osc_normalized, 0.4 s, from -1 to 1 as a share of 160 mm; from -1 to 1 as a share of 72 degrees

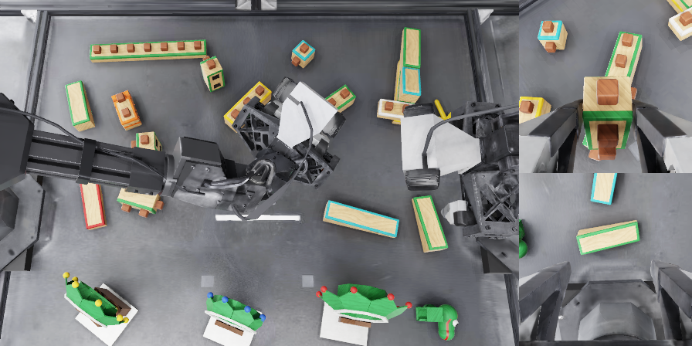R 0 -243 224, -1 11 -99, 100 -3 -1, 56. L 129 -72 144, 69 -38 -62, -58 -80 -14, 31. Camera -156 -1 806, 29 0 -96, 0 -100 0

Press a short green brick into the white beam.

[0.000, 0.000, 0.000, 0.000, 0.000, 0.000, -1.00, -0.061, -0.374, -0.189, -0.123, -0.009, -0.092, 1.00]
